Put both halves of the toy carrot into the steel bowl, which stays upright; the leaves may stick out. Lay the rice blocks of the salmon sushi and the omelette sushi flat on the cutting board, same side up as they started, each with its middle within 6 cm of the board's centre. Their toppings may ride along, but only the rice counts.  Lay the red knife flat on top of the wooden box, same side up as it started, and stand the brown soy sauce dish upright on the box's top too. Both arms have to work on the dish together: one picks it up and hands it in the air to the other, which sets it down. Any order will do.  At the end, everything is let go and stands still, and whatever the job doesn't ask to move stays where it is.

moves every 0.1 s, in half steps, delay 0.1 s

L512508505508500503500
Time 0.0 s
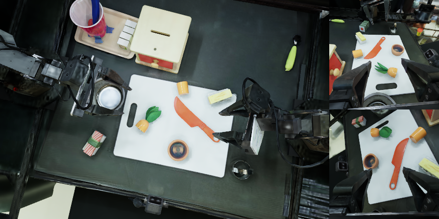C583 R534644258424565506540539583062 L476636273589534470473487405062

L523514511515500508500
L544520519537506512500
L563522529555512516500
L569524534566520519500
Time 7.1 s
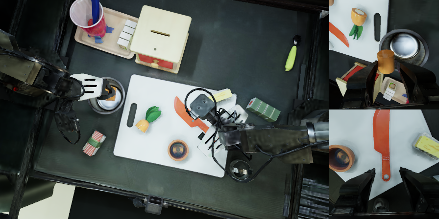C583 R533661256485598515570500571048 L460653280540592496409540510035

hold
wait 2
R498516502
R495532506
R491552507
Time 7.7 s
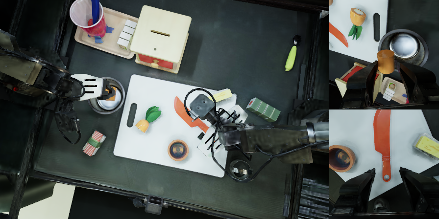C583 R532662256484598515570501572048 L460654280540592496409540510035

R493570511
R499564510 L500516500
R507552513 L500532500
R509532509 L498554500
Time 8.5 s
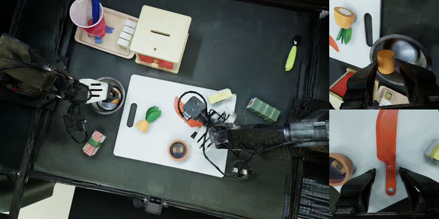C583 R529672257483597515569501572044 L460666280540592496409540510035

R513514507 L498512502
R510512505500500496492 L498504500
R506508503500500498493 L498504500
R504506502500500498489 L498504500500500500514
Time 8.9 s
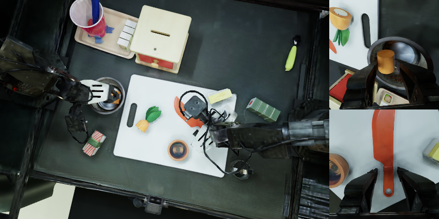C583 R530674258484598515570500572034 L460667280540592496409540510035

R502502500500500498492 L500502500500500500511
R502504500500500498469 L500502500500500500508
R500502500500500500472
R500504500500500500481 L498488500
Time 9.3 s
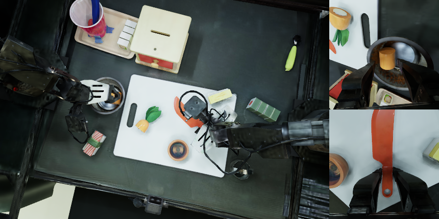C583 R530674257484598515570500572021 L460667280540592496409540510044

R502504502500500498481 L498474500
R502492500500500498481 L509438493496496500500
R500480502 L524410486494492499500
R495448510500498500490 L554416466478468502500
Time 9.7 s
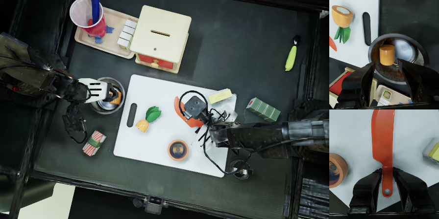C583 R532673258487598515569498572021 L461659280538592496408538504044

R484414516 L578432448465448504500
R468384539499492506490 L585458443457434505500
R460370556499486506490 L580474446457432507500
R451372579499480506490 L584488451457430507494
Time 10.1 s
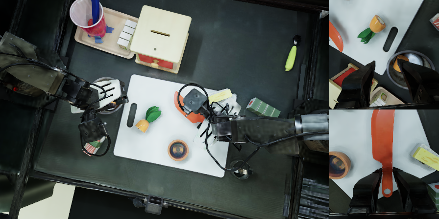C583 R528656266487598514562497578021 L473654270536593489413528459043

R446378589499474506490 L588492449455430505494
R438400604499472508490 L599498444455430505493
R435422614499470506490 L607500439455430505500
R430450623498472504490 L609502439455430503494
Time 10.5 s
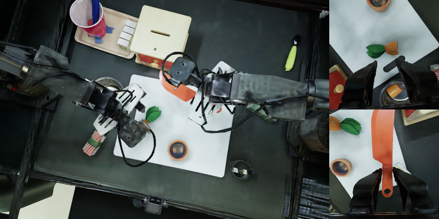C583 R521643282484598511547498588021 L485656262536592482436510423036

R428464627497474506490 L607502441457432503495
R430474627499478506490 L600500446462442502494
R430480623499480506490 L594498448468450501500
R441480600499486506490 L575490460476466497500
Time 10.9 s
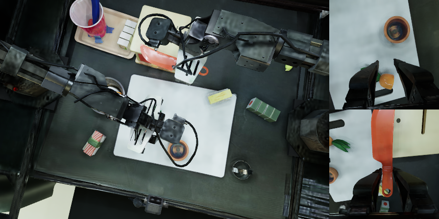C583 R510641305483598507532499595021 L501661252539589477472488405029

R451480579499490506490 L558486470484480496500
R462478550501494508490 L536480482493492493500
R471478529501496508490 L523478490497498494500
R481474512501498508490 L517474492497500492500
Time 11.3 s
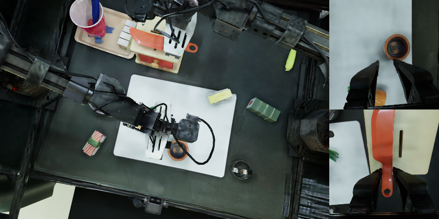C583 R505642316483598506527499596021 L506663249540588476482482403029

R485474504501500506490 L515474494497500492500
R488476503501500506490 L513474493499502494500
R488476501501500506490 L513474495499502494500
R488474501503500508490 L510478497
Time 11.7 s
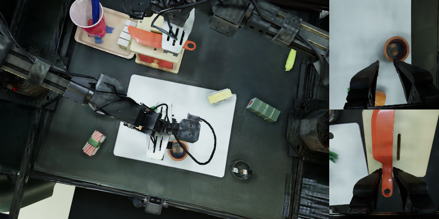C583 R504642317483598505527500596021 L507661249541588476482482403029

R490474499503500508490 L506484499
R490476499501500506490 L504486498
R494478497 L502486498
R496484498 L502490498
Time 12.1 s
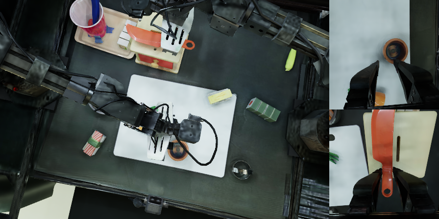C583 R503640317481598506527500596021 L508660248542587475482482403029

R498490498 L500496500
R500494500
hold
hold
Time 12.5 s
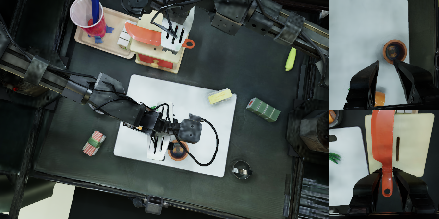C583 R503639317480598506527500596021 L508659248543587475481482404029

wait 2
R500508498 L506514497
R498520498 L515528494
R500534498500500500490 L523548490
R502546496 L528564487
R502542498500500500490 L523556488
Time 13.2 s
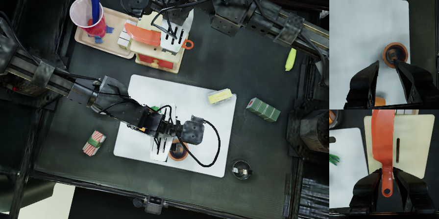C583 R502642317479597507527499596021 L511664247543586475481482404029

R502534496 L517548492
R504524496 L509532495
R504516496 L504522498
R504512496 L502516498
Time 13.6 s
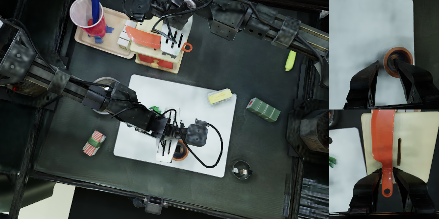C583 R502645317478597507528499596021 L513668246543587475481482404029

R504510496 L500516498
R504510496 L502516498502500502495
R504512496 L500516500502500502495
R502510496498498498515 L500512498500500500495
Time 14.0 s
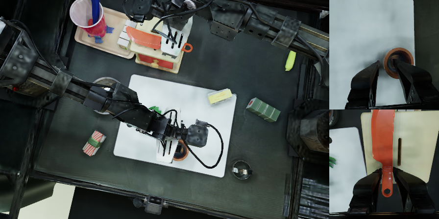C583 R503646317478597507528499596021 L513669246543587475480482404024

R502506498500498500515 L500508500
R502506498500498498512 L498506500
R502506500 L496508502
R500488500 L498506502500500502479
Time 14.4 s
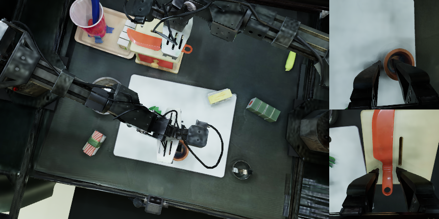C583 R503646317479598507527499596034 L514670246544586475480482404022

R504476500 L498504500500500502478
R531458493 L498506502502500502490
R557442492 L500504502502500500491
R596454486 L498490502500500502491
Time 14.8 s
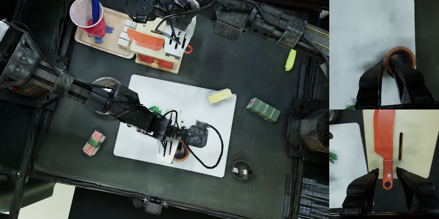C583 R507641315479598506526499597034 L514670245544587475480482404011

R624478485500502498500 L498476502
R642490485498504498494 L491446523500496502491
R651498482498502496494 L492412541500492498491
R651502480498502496494 L485392585499482494491
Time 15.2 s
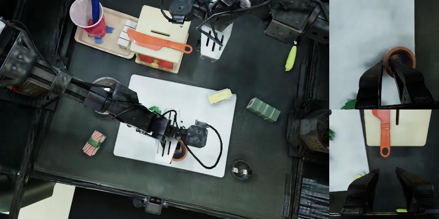C583 R531636311480598507526499597029 L512665247541588476481482403011

R651504476496502496500 L475398622498474496491
R633506480496502496500 L468406643498466496491
R614508484496504496500 L464412647500462498491
R580512488496502496500 L462414643500462498491
